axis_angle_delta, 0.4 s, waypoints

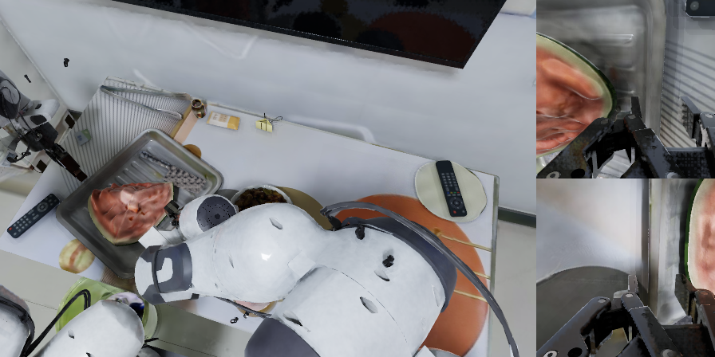R 349 259 51, 18 43 -89, 36 81 47, 40. L 415 578 53, -20 -43 -88, 35 81 -47, 41. Camera 78 -29 951, 45 12 -89, 25 -97 0

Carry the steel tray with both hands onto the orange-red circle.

right position: 0.8 1.5 -2.8; rotation: -0.06 -0.78 -0.62 0.3; gripper: 2.7
left position: -0.6 -1.3 -3.0; rotation: 1.00 0.08 0.05 0.5; gripper: 2.7
